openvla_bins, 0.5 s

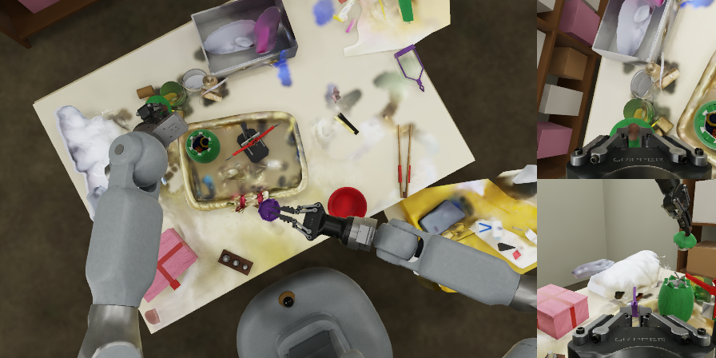R 12 76 1074, -94 -24 24, 27 -96 9, 8. L -243 -166 1038, -6 -47 88, 58 71 41, 13. Camera 1263, 0 -6 -100

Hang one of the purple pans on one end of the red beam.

84 94 120 125 132 196 0 128 128 128 128 128 128 0
